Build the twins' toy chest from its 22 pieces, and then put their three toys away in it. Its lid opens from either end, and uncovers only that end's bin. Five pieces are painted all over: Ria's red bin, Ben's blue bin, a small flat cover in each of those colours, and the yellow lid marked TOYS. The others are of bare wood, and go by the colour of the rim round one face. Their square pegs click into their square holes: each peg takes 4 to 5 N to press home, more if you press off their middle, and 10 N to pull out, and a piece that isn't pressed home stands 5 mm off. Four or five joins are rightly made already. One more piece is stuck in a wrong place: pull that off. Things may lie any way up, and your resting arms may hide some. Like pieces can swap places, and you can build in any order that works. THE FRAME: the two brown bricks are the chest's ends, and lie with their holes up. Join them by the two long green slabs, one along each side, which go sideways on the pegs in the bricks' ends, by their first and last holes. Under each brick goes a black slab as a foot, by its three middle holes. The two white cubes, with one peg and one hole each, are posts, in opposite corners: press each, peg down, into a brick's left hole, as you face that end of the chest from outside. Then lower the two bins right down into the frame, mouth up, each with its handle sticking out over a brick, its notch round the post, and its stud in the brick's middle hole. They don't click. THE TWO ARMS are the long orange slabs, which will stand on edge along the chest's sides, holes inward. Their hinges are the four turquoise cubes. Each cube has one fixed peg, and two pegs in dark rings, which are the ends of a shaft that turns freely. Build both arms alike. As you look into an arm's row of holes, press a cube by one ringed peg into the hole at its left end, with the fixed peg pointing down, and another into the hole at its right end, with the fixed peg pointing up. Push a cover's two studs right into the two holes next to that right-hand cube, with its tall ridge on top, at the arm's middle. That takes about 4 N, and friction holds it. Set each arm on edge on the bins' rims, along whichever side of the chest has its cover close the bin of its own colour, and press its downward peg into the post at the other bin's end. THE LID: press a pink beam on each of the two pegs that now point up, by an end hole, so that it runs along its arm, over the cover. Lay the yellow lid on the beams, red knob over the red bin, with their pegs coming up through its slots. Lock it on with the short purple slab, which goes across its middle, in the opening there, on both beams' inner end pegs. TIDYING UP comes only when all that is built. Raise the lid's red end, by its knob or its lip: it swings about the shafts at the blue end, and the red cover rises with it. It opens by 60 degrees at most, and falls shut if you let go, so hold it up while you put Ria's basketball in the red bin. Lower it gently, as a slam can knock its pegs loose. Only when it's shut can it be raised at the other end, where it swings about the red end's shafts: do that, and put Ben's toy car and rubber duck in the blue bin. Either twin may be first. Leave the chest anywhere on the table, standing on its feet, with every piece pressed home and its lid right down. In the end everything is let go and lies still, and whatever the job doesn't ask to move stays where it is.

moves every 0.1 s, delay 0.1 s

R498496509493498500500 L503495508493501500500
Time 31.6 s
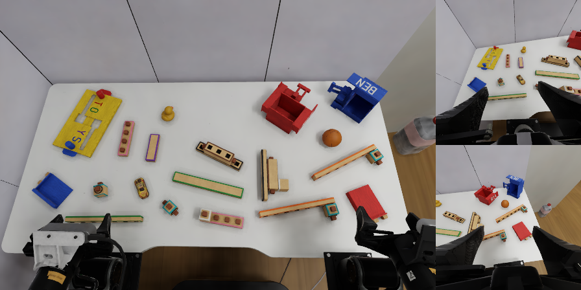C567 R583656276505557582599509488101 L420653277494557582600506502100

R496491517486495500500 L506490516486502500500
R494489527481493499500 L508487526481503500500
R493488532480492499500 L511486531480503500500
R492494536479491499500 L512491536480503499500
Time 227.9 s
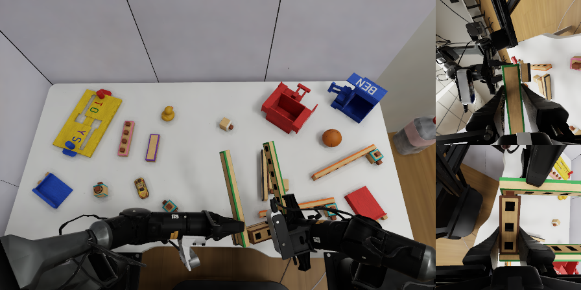C567 R526679273444581516479468592031 L507667271594533504467591527031

L499501498
L499501498
L499501498
L499501498
L499501498
L499501498
L499501499
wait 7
R496495503501501503490 L501501501
R491490505502501505490 L504502502500500499490
R488486507503501507490 L506501504
R484481509504502510490 L507500506501499499490
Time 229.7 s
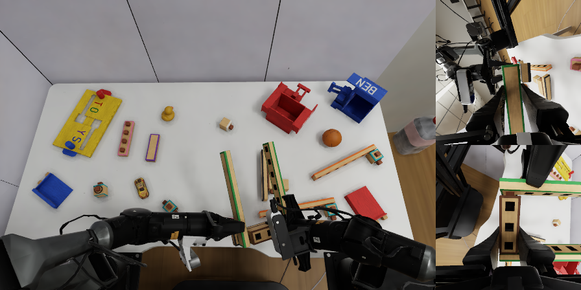C567 R526679273444581515479468592031 L508668271594533504467591527031

R481477511506502512490 L507499507
R478472513507503514490 L507498509501498499490
R477471513506503514490 L507498508
R477470514507503514490 L506498508
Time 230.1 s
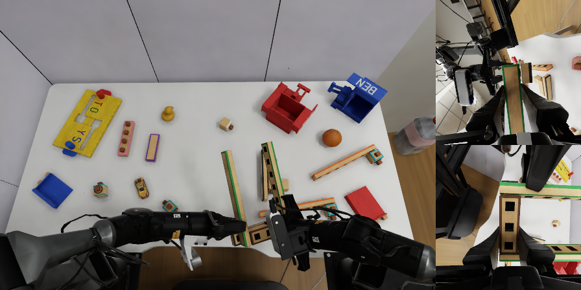C567 R525679273443581515479468592031 L508668271595532504468591527031

R478470514507502514490 L506497507
R478470513507502514490 L506497507
R482474512506502512490 L505497506
R485478510505502510490 L505497504
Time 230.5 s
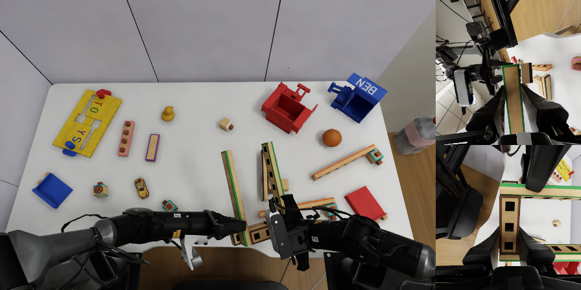C567 R525679273444581515479468592031 L508668271594533504467591527031

R488482508504501508490 L504498503
R491485506503501506490 L503498502501500499490
R493488504503501505490 L502499501
R495491503502501504490 L502499500
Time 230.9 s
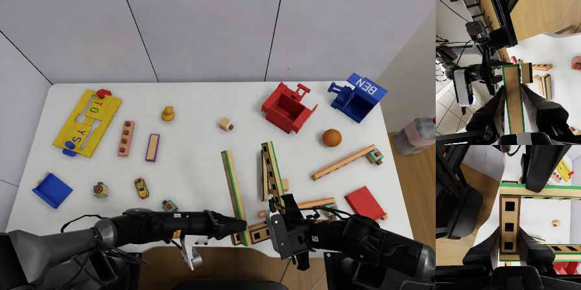C567 R526679273444581515479468592031 L509668272594533504467591527031

R497493502501501503490 L501499499500501500490
R497492503502501503490
R498494502501500502490 L501499499
R500496501501500501490 L500499498
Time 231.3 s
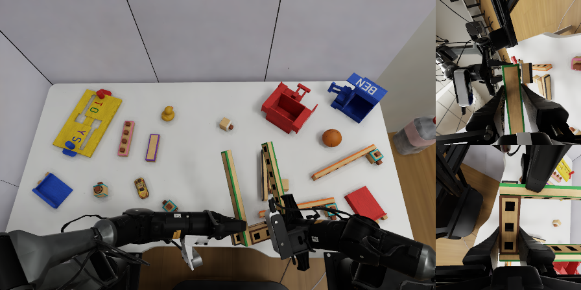C567 R526679273444581515479468592031 L509668271594533504467591527031

R502498500501500500490 L500499498
R503500499500500499490 L499500497
R503500500 L499500497
R502499500 L499499498
R502499500 L499500498
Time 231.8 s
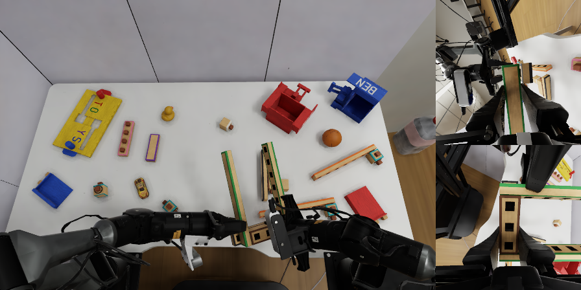C567 R526679273444581515479469593031 L509668271594533504467591526031

R502499500 L499500498
R502499500 L499500498
R502499500 L499500498
L499500498
L499500498
L500500498
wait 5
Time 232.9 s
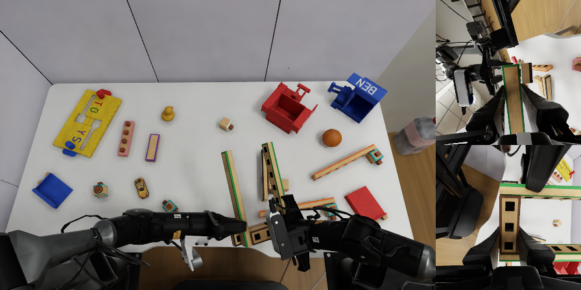C567 R526679273444581515478469592031 L509668271595532504468591526031

hold
hold
L499501499500501500524
L499501499500501500524
L499501499500501500519
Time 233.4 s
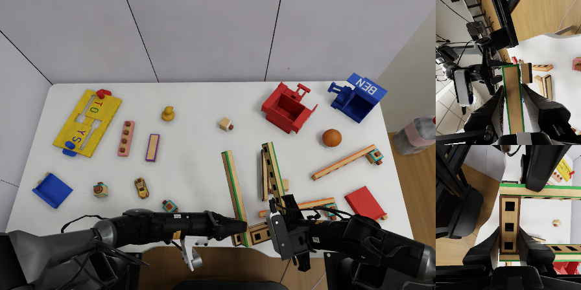C567 R526679273444582515478468592031 L508668271594533503468591527043

L501497502
L502496504
L502496504
L502495504
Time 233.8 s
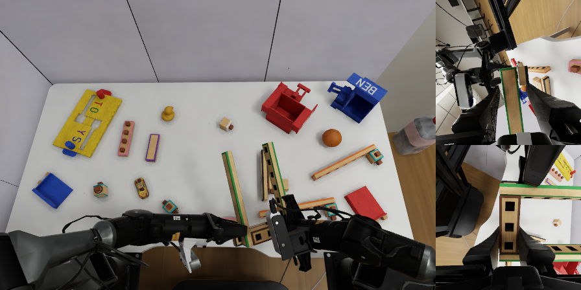C567 R526679273445582515478468592031 L508669270594534502467590528053

R503503506504498497490 L502496504
R508507511507496493490 L502496504
R512507519512493490490 L503495503
R514507526515491487490 L503495503
R511500532518491488490 L503495502
R507494536520490489490 L503495502
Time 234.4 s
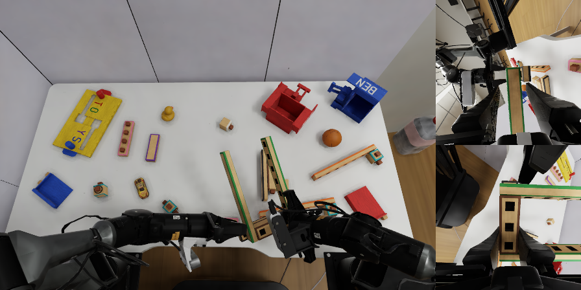C567 R530680279451584522468459586031 L508669270594534503467590528053

R502487538521489491490 L503495502
R498482540522489492490 L503495502
R494476540523490495490 L503495502
R491473539523491497490 L503496502
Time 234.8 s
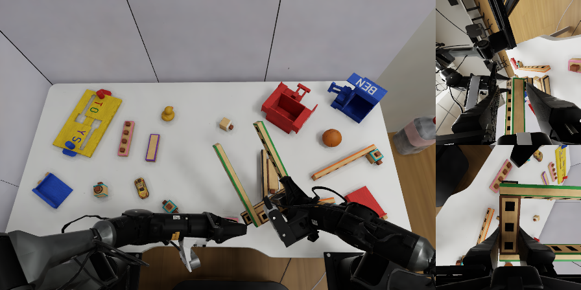C567 R531676291457583535455446571031 L508669270594534503467590528053

R492479528517493499490 L502496502
R490476526516493500490 L502497502
R488473526517493500490 L502497503
R488475522515494501490 L502498503
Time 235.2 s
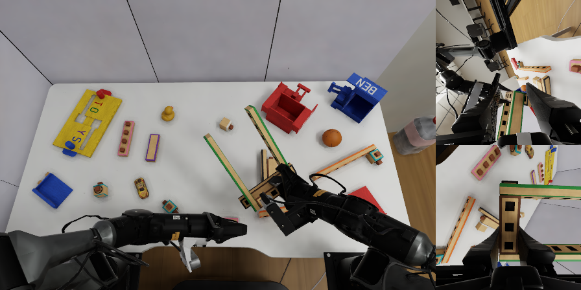C567 R529669301455576548449434555031 L508669270594533502468590528053

R486471523516494502490 L502498503
R485468524517493502490 L502498503
R487472520515494502490 L502498503
R485468519516493503490 L502498503
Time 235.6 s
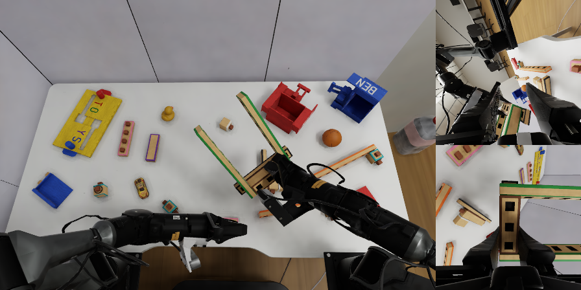C567 R525660308451566557446426540031 L508669270594533502468591527053

R484465519518493503490 L502498503
R485469516515494503490 L501498503
R484465515516493504490 L501499502
R483462514517492504490 L501499502
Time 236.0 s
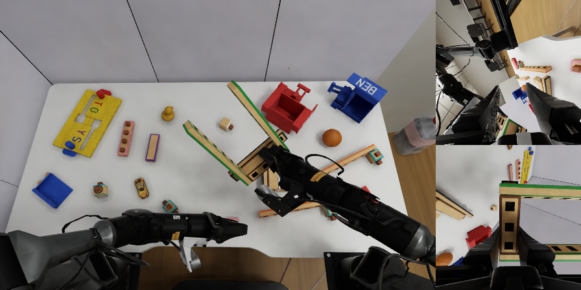C567 R521650313445554564446419523031 L508669270594533502468591528053

R485469511514493503490 L501499502
R483466510516492504490 L501499503
R482463509519491504490 L501499503
R480459508522489503490 L501499502
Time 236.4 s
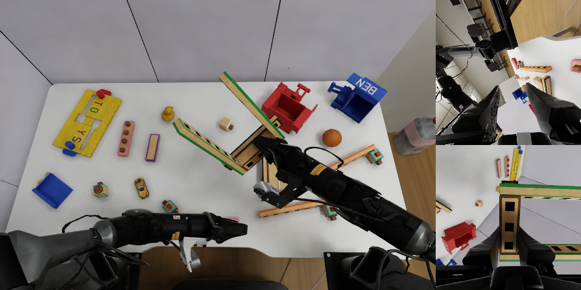C567 R517640317439542567448415505031 L508669270594533502468591527053

R479457505523488503490 L501499502
R478461501523488502490 L501499503
R479464498522487502490 L501499503
R480471495521487501490 L501499502
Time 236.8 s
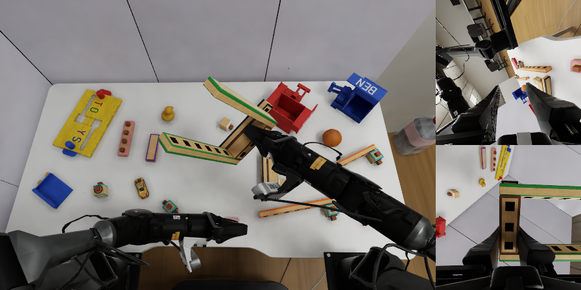C567 R511627318429525566450416478031 L508669270594533502468591527053

R480475493520486501490 L501499502
R480483489520485498490 L501499503
R480488487519484497490 L501499503
R481499484518483495490 L501499502
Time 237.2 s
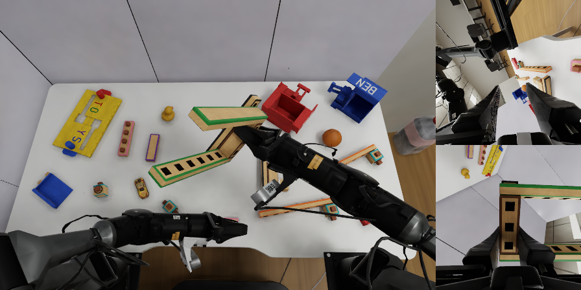C567 R505620315420511559454425452031 L508669270594533502468591527053

R483508482516483494490 L501499502
R486519480513483492490 L501499503
R489528480510484491490 L501499503
R493522486505489494490 L487494503
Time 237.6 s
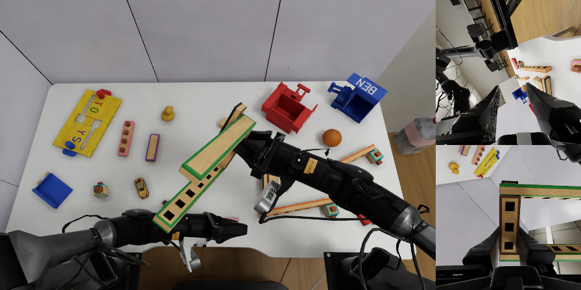C567 R500622309411508545460439431031 L508669270594533502468591527053

R495513492502494498490 L473489503
R497505496 L476491501
R498502498 L476497510499494504485
R499502499497500501490 L476500524499487505485
